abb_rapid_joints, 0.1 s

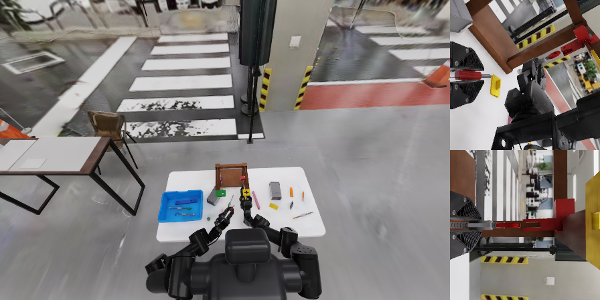R joints -33 -14 78 -51 -41 -38 -47, 595 -76 141, 100 1 0, 1 -100 0, 13. L joints -7 41 -53 -106 9 8 18, 440 33 115, 81 -51 -30, -59 -71 -38, 12. Camera -84 47 1376, 65 1 -76, -2 -100 -3
T_ROB_R: MoveAbsJ [-33.2,-13.5,77.9,-51.0,-40.6,-38.2,-47.4], vmax, fine, tool0;
T_ROB_R: g_MoveTo 12.8;
T_ROB_L: MoveAbsJ [-6.8,40.7,-53.4,-105.7,9.4,7.7,17.7], vmax, fine, tool0;
T_ROB_L: g_MoveTo 12.0;

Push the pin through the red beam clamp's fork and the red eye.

T_ROB_R: g_MoveTo 0.0;
T_ROB_L: MoveAbsJ [-9.1,41.9,-53.9,-103.1,2.1,3.7,17.3], vmax, fine, tool0;
T_ROB_L: g_MoveTo 0.0;
